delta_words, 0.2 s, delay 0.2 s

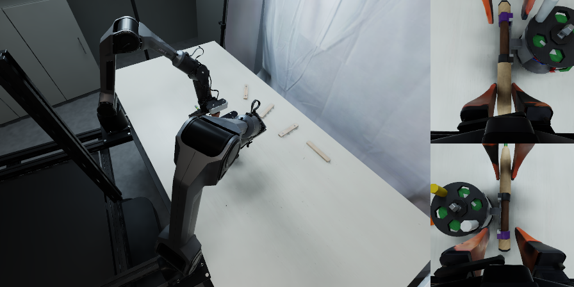R 61 629 473, -21 91 36, 85 -1 52, 48. L -7 653 593, 22 91 -35, -85 0 -52, 26. Camera 688, 1 79 61, 100 -1 0

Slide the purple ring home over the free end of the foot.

R right 2 down 18 near 1 tipnear 1 open 1 L left 1 near 1 tipaway 0 close 26
